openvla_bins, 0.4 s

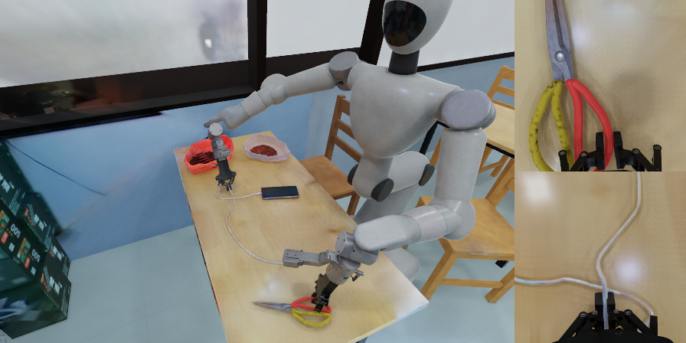R -122 72 1186, 26 96 -11, -93 22 -31, 4. L 172 373 807, -26 75 61, 20 -58 79, 10. Camera 799, 0 -81 -59

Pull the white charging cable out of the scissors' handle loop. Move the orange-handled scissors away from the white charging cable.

128 130 130 128 128 128 0 128 132 132 129 128 129 0
